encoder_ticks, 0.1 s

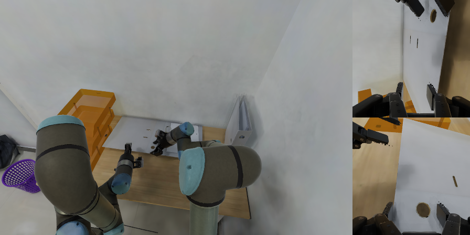R joints 102 -63 112 -153 -52 -252, 517 112 76, 5 64 -76, 100 -3 4, 70. L joints 32 -72 160 -211 -31 -135, 467 240 132, 87 20 -44, -45 1 -89, 40. Camera -62 -56 986, 69 4 -73, 10 -99 4
3210,1336,3323,305,1455,-817,70,2409,1223,3869,-355,1691,508,40

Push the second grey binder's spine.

3207,1314,3301,342,1455,-819,69,2409,1223,3869,-355,1691,508,40
